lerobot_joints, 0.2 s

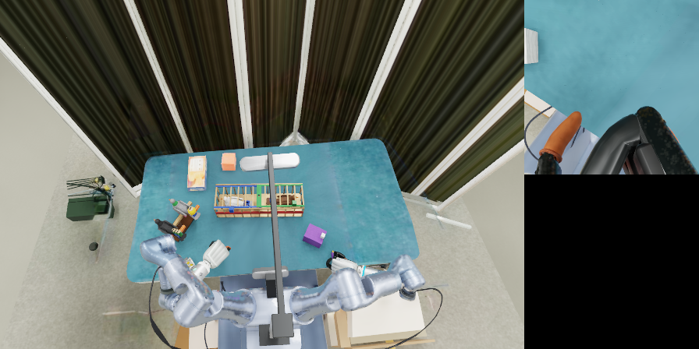R joints 11 -83 -12 -47 -139 92 -52, 202 -312 33, 33 1 -94, -3 100 0, 33, tips -38 92 117, -59 120 140, -43 77 79, -57 76 66, -73 78 57. L joints -51 -89 51 -118 73 108 71, 238 226 86, 9 3 -100, 63 -78 4, 65, tips 17 83 131, 34 142 143, 30 84 80, 44 81 69, 59 84 56. Camera -103 22 1354, 51 -1 -86, -6 -100 -2
{"right_j1.pos": 11.4, "right_j2.pos": -82.6, "right_j3.pos": -12.1, "right_j4.pos": -47.3, "right_j5.pos": -139.3, "right_j6.pos": 92.0, "right_j7.pos": -52.2, "right_grip.pos": 33, "right_thumb_x.pos": -37.8, "right_thumb_y.pos": 91.9, "right_thumb_z.pos": 117.0, "right_index_x.pos": -58.7, "right_index_y.pos": 119.8, "right_index_z.pos": 140.3, "right_middle_x.pos": -42.7, "right_middle_y.pos": 77.1, "right_middle_z.pos": 78.8, "right_ring_x.pos": -56.9, "right_ring_y.pos": 76.3, "right_ring_z.pos": 66.1, "right_little_x.pos": -72.8, "right_little_y.pos": 78.2, "right_little_z.pos": 56.7, "left_j1.pos": -51.4, "left_j2.pos": -88.6, "left_j3.pos": 50.8, "left_j4.pos": -117.9, "left_j5.pos": 72.9, "left_j6.pos": 108.3, "left_j7.pos": 71.2, "left_grip.pos": 64, "left_thumb_x.pos": 17.1, "left_thumb_y.pos": 82.6, "left_thumb_z.pos": 131.5, "left_index_x.pos": 33.5, "left_index_y.pos": 142.3, "left_index_z.pos": 143.0, "left_middle_x.pos": 30.0, "left_middle_y.pos": 83.6, "left_middle_z.pos": 79.8, "left_ring_x.pos": 44.3, "left_ring_y.pos": 81.3, "left_ring_z.pos": 69.1, "left_little_x.pos": 58.6, "left_little_y.pos": 84.1, "left_little_z.pos": 56.2}

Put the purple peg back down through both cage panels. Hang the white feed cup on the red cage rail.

{"right_j1.pos": 11.4, "right_j2.pos": -82.6, "right_j3.pos": -12.1, "right_j4.pos": -47.3, "right_j5.pos": -139.3, "right_j6.pos": 92.0, "right_j7.pos": -52.2, "right_grip.pos": 39, "right_thumb_x.pos": -37.8, "right_thumb_y.pos": 92.0, "right_thumb_z.pos": 116.9, "right_index_x.pos": -58.6, "right_index_y.pos": 119.3, "right_index_z.pos": 140.2, "right_middle_x.pos": -42.7, "right_middle_y.pos": 77.1, "right_middle_z.pos": 78.8, "right_ring_x.pos": -56.9, "right_ring_y.pos": 76.3, "right_ring_z.pos": 66.1, "right_little_x.pos": -72.6, "right_little_y.pos": 78.2, "right_little_z.pos": 56.6, "left_j1.pos": -45.0, "left_j2.pos": -86.4, "left_j3.pos": 53.5, "left_j4.pos": -111.9, "left_j5.pos": 78.1, "left_j6.pos": 109.1, "left_j7.pos": 73.3, "left_grip.pos": 59, "left_thumb_x.pos": 16.8, "left_thumb_y.pos": 83.6, "left_thumb_z.pos": 130.7, "left_index_x.pos": 33.7, "left_index_y.pos": 140.8, "left_index_z.pos": 143.0, "left_middle_x.pos": 30.0, "left_middle_y.pos": 83.6, "left_middle_z.pos": 79.8, "left_ring_x.pos": 44.3, "left_ring_y.pos": 81.3, "left_ring_z.pos": 69.1, "left_little_x.pos": 58.5, "left_little_y.pos": 84.1, "left_little_z.pos": 56.2}
